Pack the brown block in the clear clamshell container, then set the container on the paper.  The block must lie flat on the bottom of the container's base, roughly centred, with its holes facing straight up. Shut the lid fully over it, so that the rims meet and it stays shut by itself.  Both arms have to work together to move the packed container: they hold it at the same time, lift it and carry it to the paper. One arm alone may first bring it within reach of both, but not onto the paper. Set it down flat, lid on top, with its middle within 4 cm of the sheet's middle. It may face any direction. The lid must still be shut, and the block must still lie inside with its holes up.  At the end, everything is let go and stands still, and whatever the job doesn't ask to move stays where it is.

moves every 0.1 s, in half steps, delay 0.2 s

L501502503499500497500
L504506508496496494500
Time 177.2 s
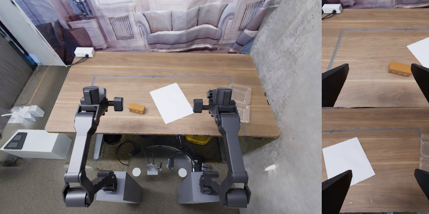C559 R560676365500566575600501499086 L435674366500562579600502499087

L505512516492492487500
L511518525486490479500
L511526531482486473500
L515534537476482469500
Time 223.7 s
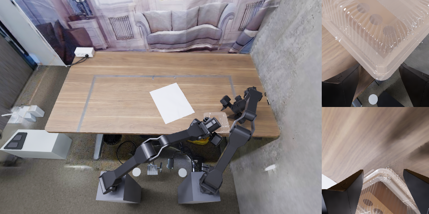C559 R602736379465593514567535434054 L573738349547580539571492430053

R500504500 L501506498
R497502497500500500494 L503502503501500498495
R495502496500500500494 L504502506501500498495
R494504494 L506500506
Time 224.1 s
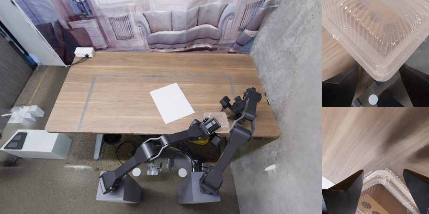C559 R602737379465593514567535434049 L573739349547579539571492430049

R494502494 L506500506
R497502495 L506500502
R496502494499500502491 L505500504500500500490
R494502494499500502491 L504498508500500500490
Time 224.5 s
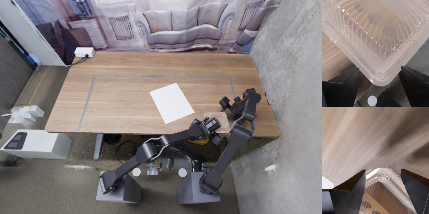C559 R601737379466593515567536435048 L575740350548579538571491430048

R494502494498498499493 L503498505500500500493
R493502496497498501495 L503498505500500500495
R493502496497500501495 L501500503502500501495
R493504496497500501495 L501502504500500500495
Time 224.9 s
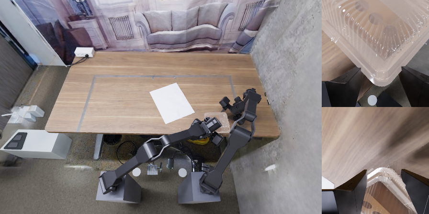C559 R602737379467593516567536435044 L575740350547580537571491430044

R492504493497500503505 L501500504501498498505
R494504494 L500498506
R494504494
R493504496 L499500504
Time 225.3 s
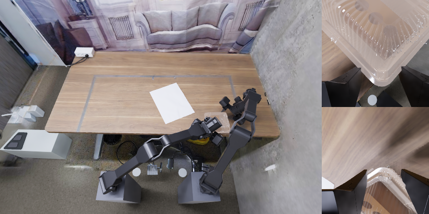C559 R602737379467593517567536435044 L575740350547580537571491430044

R493504496 L501498504
R491504495 L501500504
R493504496 L501498504
R493504496
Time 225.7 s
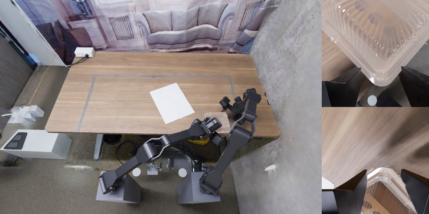C559 R602737379467593517567536435044 L575740350547580538571491430044

R489488496 L496486505
R486474498 L494470506500500500500
R463458511497504503500 L464454526501506503500
R444448524499510504500 L438440543501510503500
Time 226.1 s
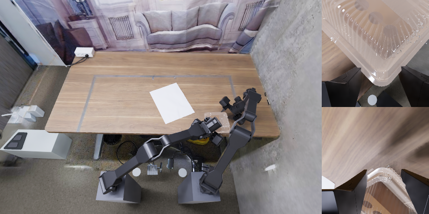C559 R601735379466593516567536435044 L575739350546581537571491430044

R429444531497512503500 L419438554501512503500
R426442533497514503500 L419436554501514503500
R427444531497512503500 L424440551499514502500
R432448528499512504500 L427442548501512503500
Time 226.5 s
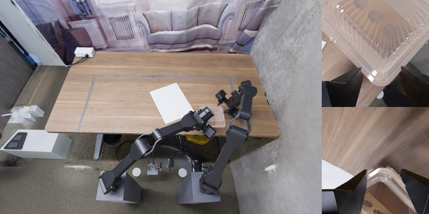C559 R590723385467593519561536429044 L561727359547582532565492425044

R458470513497506503500 L459462529502506501500
R483492501 L490482511
R496504494 L504494501
R495504496 L501496503
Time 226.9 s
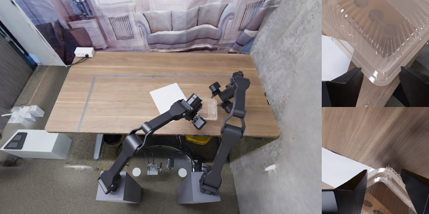C559 R582716389468592521556536426044 L552720364548583528561492421043

R492502498 L501494504
R492500498 L503494505
R495502496 L501494503
R493502496 L503494505
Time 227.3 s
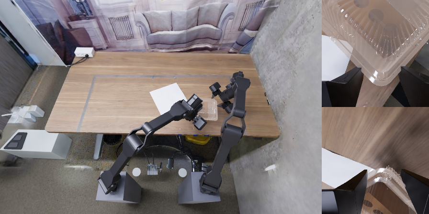C559 R582717389468592520557536426044 L552720364548583528561492421043

R485506501 L492498510501502498500
R475506506499502502500 L484500516
R470510507 L475504519502504501500
R472510510499504504500 L477502518
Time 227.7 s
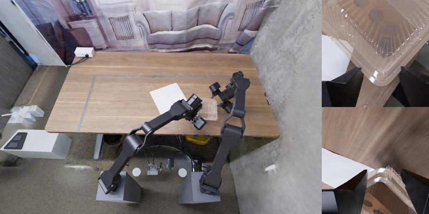C559 R581717390468592520556536426044 L551721365548583528560491421043

R474508508 L479500518502504501500
R473508506497502503500 L479500520
R472510508497504501500 L479502520502504501500
R472512508 L477504518502504501500
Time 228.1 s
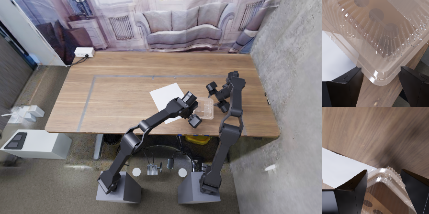C559 R577719393468592522553537424044 L545722369548584526558492419043

R470510507497502503500 L477502520503504499500
R472508508497502503500 L479502518501504498500
R472510508497504501500 L479504518502504501500
R472510508 L479502518502504501500
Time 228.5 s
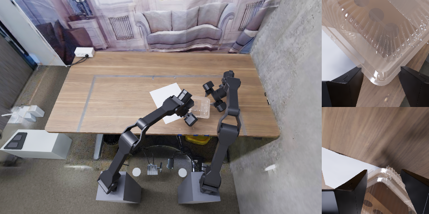C559 R573720395468592522551537422044 L541724371548584525556492418043

R470510507499502504500 L479502518502504501500
R472510508497504503500 L479504518502504501500
R473510506 L479502518502504501500
R472508508499502502500 L479504518500504500500
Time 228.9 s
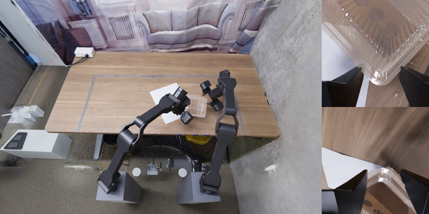C559 R568722397469592524548537421044 L535725375548585523554492416043

R472510508499502502500 L479504518502504501500
R472510508497502503500 L479502518503504499500
R472510508497504503500 L480502517503506499500
R472510508 L480502517
